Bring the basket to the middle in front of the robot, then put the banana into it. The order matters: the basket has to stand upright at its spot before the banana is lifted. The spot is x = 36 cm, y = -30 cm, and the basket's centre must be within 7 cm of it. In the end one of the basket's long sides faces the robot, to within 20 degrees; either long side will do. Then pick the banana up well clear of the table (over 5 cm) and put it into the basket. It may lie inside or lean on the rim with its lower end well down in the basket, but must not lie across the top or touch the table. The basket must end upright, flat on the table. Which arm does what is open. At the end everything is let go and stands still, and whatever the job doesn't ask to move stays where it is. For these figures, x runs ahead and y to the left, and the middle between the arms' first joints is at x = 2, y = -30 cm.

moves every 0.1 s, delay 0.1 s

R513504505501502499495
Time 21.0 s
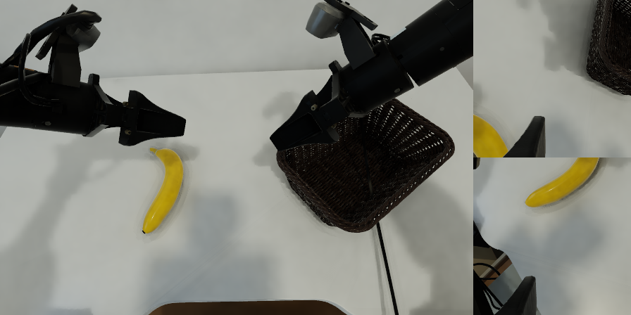C558 R513569304433574499548544576100 L471567306570564532569452446100

R526508510502504497495
R537511514502506496490
R541511515503506496492
R541509515504506496500
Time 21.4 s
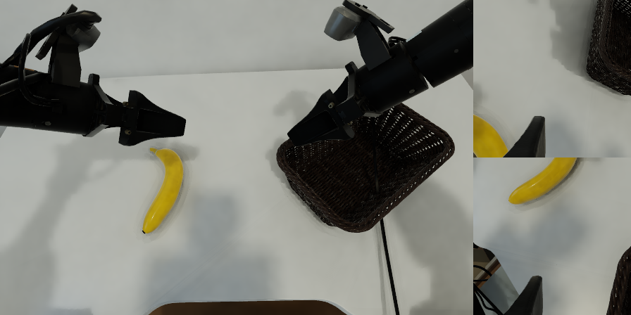C558 R523572308436577504554542573089 L471567306570564532569452446100

R541509514504505496492
R542509514504505496492
R541509514504505496500
R541510514504505496492
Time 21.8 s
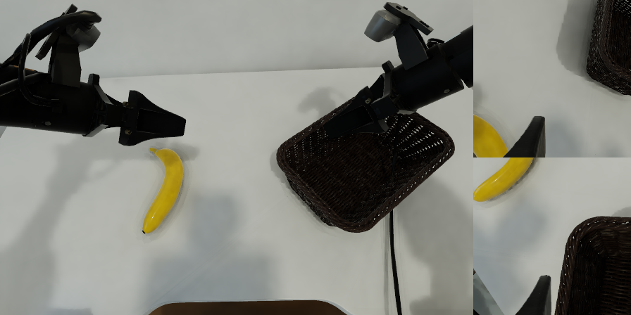C558 R536575313439579512561537570081 L471567306570564532569452446100

R541512515503506495493
R541513515503506495500
R541513515503506495493
R542513516503505496493
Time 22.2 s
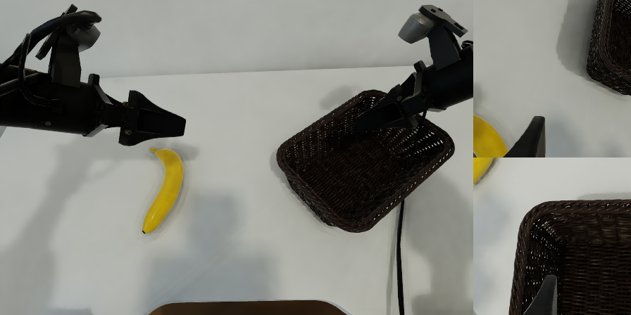C558 R549579318444581517568533566071 L471567306570564532569452446100

R542512516503505496500
R542511517504505496495
R542511517504505496495
R541511517503505496500
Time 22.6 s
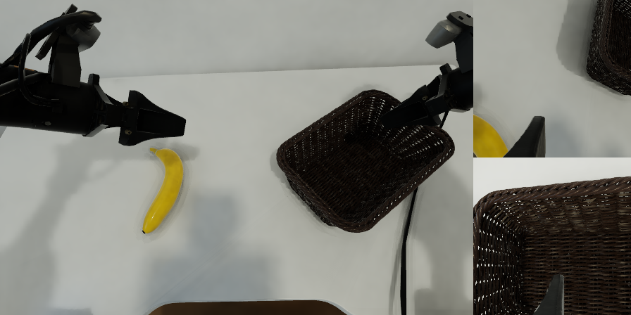C558 R562584323448583522573530562064 L471567306570564532569452446100

R542512517503504496500
R540512516503504496500
R537511515502503497500
R528508512502502497500
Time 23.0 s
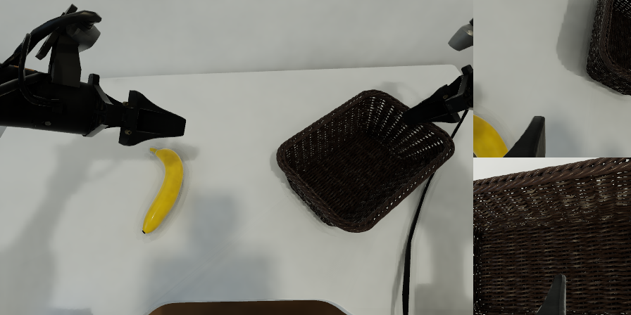C558 R575588328452584526577526558064 L471567306570564532569452446100

R524506510502501498500
R520505508
R519505507502501498500
R516504505
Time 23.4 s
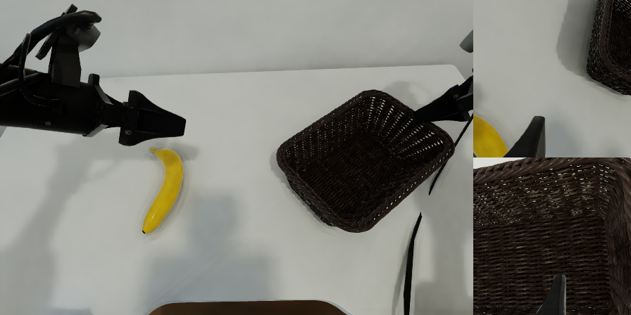C558 R581591331453584527579525556064 L471567306570564532569452446100

R513503505
R512502505
R512501505501501498500
R512501504
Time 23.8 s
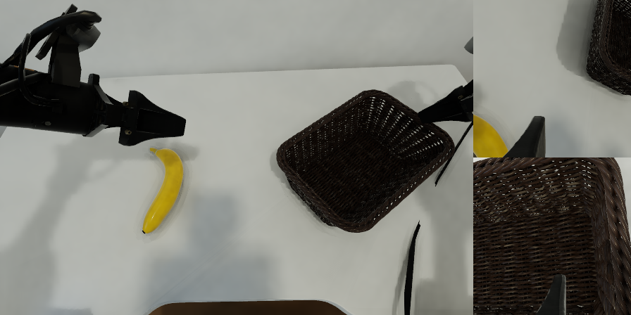C558 R584592332454584528579525556064 L471567306570564532569452446100

R512501504
R510501503
R507500502
R504499501
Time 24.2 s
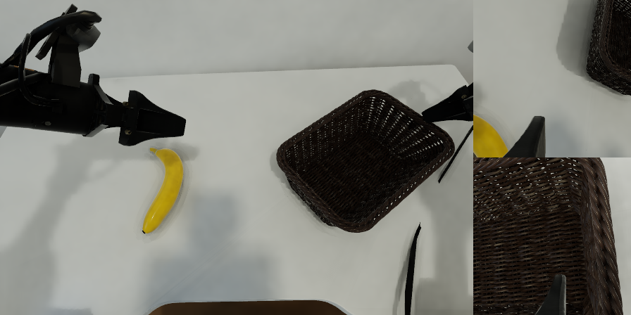C558 R586593333455585528580524555064 L471567306570564532569452446100

R503498501
R503498501
R503499501
hold
hold
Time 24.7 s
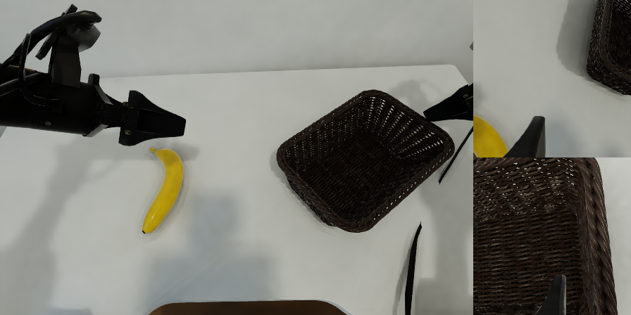C558 R587593333455585529580523555064 L471567306570564532569452446100

hold
hold
R494511503499499501500
R488522507
R483532511498499502500
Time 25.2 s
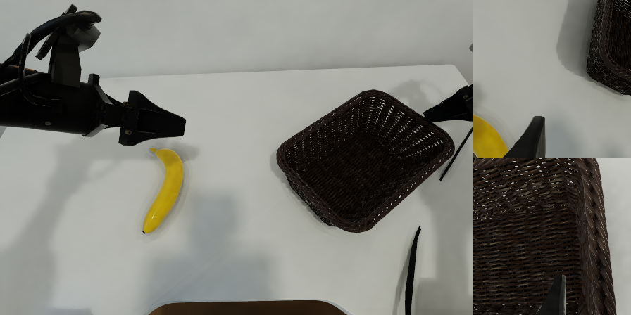C558 R587595333455585527579524556064 L471567306570564532569452446100

R480533512498499503500
R482526509499499503500
R485519506
R488514505499500502500
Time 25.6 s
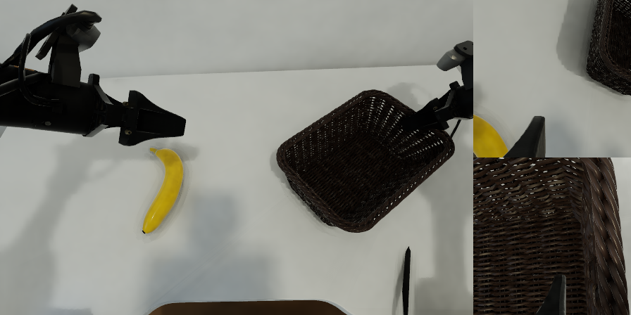C558 R582605336453585525578526557064 L471567306570564532569452446100

R490510504499500502460
R492507502499500502460
R494503502500500501460
R494501502501501501471
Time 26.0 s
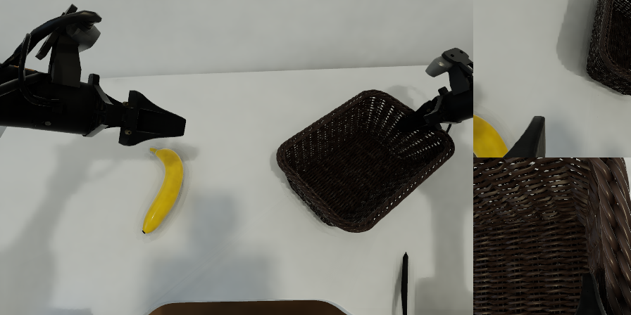C558 R581607337452585524577527557016 L471567306570564532569452446100

R495501502501501501485
R496501502501501501488
R495501502500500501488
R495501501500500501488
R496494501
R497488501
R497482501
R498476501
R498477501
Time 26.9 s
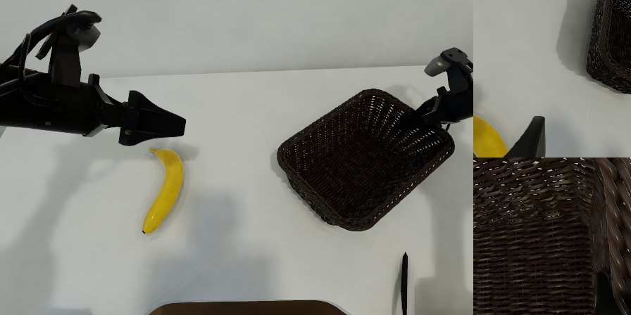C558 R580606338453585524577526558013 L471567306570564532569452446100

R496481499
R496486497
R496488497
R496488497
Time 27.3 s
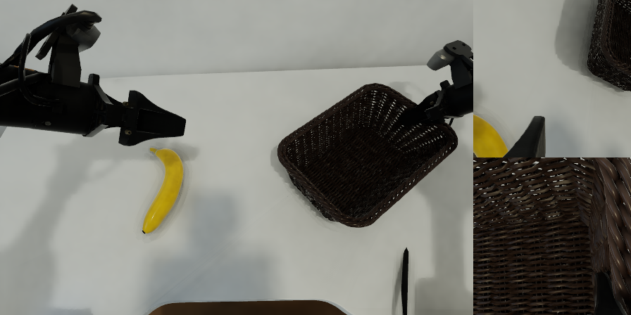C558 R580605338453585525578526558013 L471567306570564532569452446100

R496488497
R497490497
R499494499
R500497500
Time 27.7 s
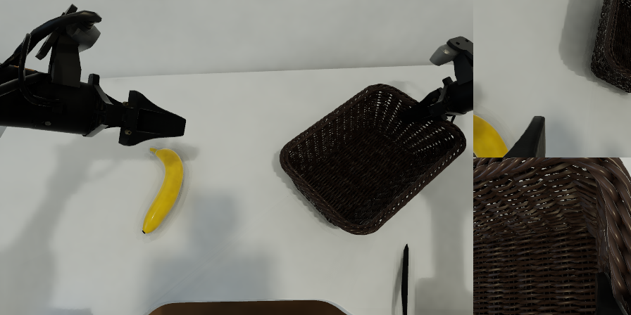C558 R579602337452584524577528557012 L471567306570564532569452446100

hold
hold
hold
hold
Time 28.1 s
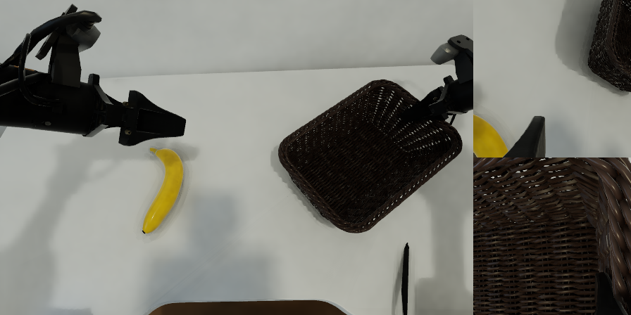C558 R579602338452584524577528557012 L471567306570564532569452446100

hold
R490500499500505500490 L497506498499498504500
R480500498500510500490 L495513495499496508500
R469501497500516500490 L491520492498494513490
R460501498500519501490 L489522491498492516490
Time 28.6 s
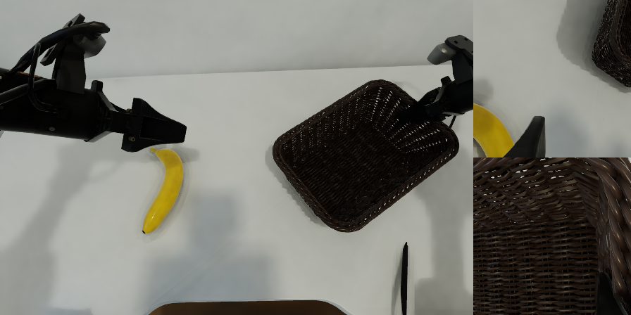C558 R575601336455585527581527552012 L470571304564570531574456448096

R470501500501517501490 L491516494499494513495
R470501501501518501490 L490516494500493513493
R468502500501519500490 L489518493500493514493
R474502501501517500490 L491515494500493512500
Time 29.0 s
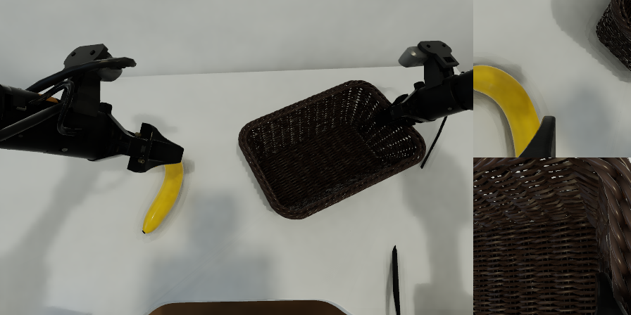C558 R563601334460585534589527537012 L467579301549581532583468454085

R470502500501518500490 L490517495500493512494
R467502500501519500490 L489519494500493513494
R472502501502518500490 L490517495501493512500
R474504502502517499490 L490519495501493512500
